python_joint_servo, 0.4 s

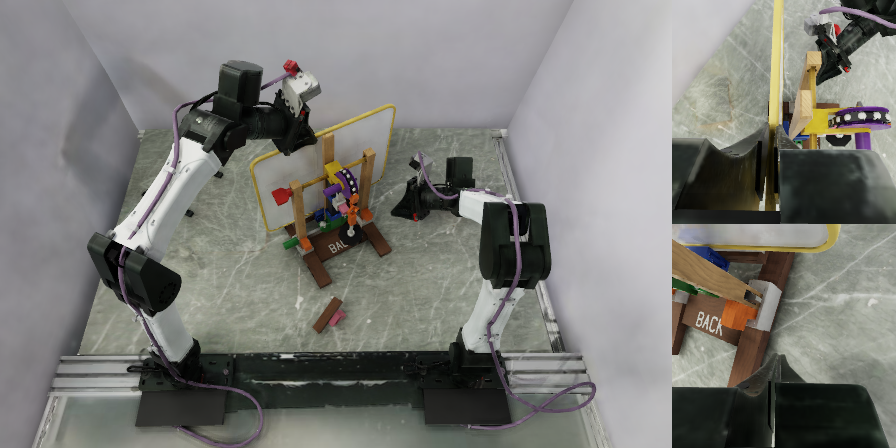R joints -1 109 61 -6 -52 -18, 400 -185 65, 38 78 -50, 68 -60 -42, 0. L joints -27 102 113 -41 31 17, 398 25 345, 44 -79 -43, -87 -49 0, 6. Camera -180 -11 963, 51 -2 -86, -1 -100 1
right.servo_j([-0.013, 1.898, 1.067, -0.110, -0.901, -0.306])
right.gripper.move(0.000)
left.servo_j([-0.465, 1.781, 1.964, -0.720, 0.534, 0.297])
left.gripper.move(0.006)

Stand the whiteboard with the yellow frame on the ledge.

left.servo_j([-0.464, 1.739, 1.929, -0.713, 0.517, 0.297])
left.gripper.move(0.000)
